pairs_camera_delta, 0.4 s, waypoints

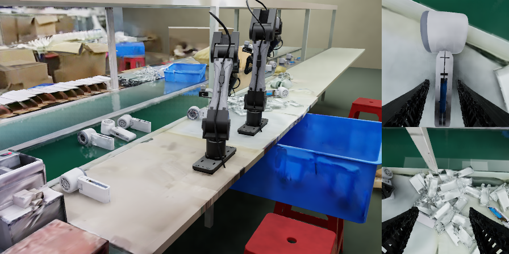R 291 -280 1645, -50 69 52, 49 -27 83, 93. L 95 -56 1491, -41 84 36, 18 -31 93, 55. Camera 460, 0 -95 -33

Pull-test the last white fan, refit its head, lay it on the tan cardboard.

R: rotation rx=+0.1 ry=-0.1 rz=+0.0 grip=+1 | L: position x=+1 y=+0 z=+0 rotation rx=-0.1 ry=+0.5 rz=+0.2 grip=-42
